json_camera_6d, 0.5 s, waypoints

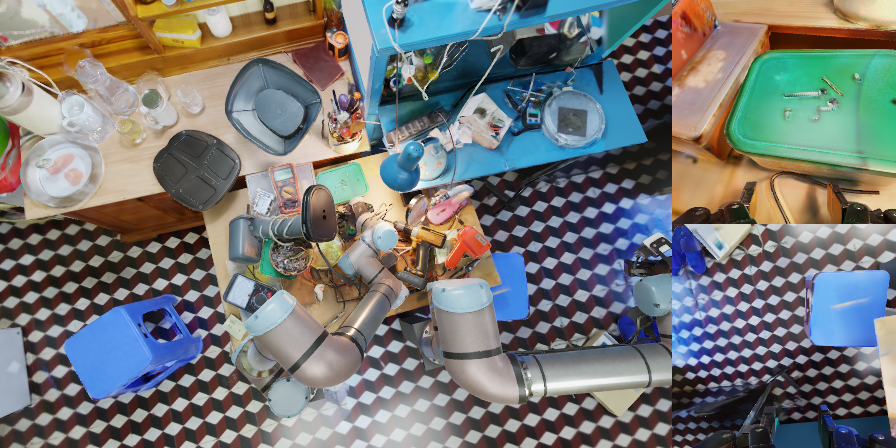R 776 102 992, 11 -7 99, -99 7 11, 37. L 34 -51 1383, -36 -30 88, 87 -44 21, 59. Camera 1395, 0 -17 -98
{"right": {"position": [0.776, 0.102, 0.992], "rotation": [0.074, 0.996, 0.058, -0.992, 0.067, 0.112], "gripper": 0.037}, "left": {"position": [0.034, -0.051, 1.383], "rotation": [-0.325, -0.847, -0.420, 0.873, -0.440, 0.212], "gripper": 0.059}}

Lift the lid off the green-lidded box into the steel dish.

{"right": {"position": [0.776, 0.102, 0.992], "rotation": [0.073, 0.996, 0.058, -0.991, 0.067, 0.112], "gripper": 0.038}, "left": {"position": [0.024, -0.073, 1.381], "rotation": [-0.239, -0.863, -0.446, 0.915, -0.354, 0.194], "gripper": 0.060}}
